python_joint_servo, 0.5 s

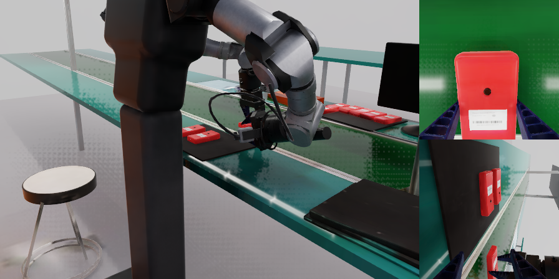R joints -10 -69 49 -92 -155 52 47, 220 -143 101, 3 94 -34, 0 34 94, 50. L joints -68 24 -60 -59 55 73 42, 480 78 38, 22 0 -98, -3 -100 -1, 61. Camera -602 -1015 474, 58 75 -32, 79 -61 0
right.servo_j([-0.174, -1.198, 0.849, -1.609, -2.712, 0.908, 0.828])
right.gripper.move(0.050)
left.servo_j([-1.193, 0.422, -1.054, -1.029, 0.955, 1.276, 0.727])
left.gripper.move(0.061)

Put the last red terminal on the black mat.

left.servo_j([-1.122, 0.528, -1.080, -1.489, 0.892, 1.436, 0.436])
left.gripper.move(0.020)
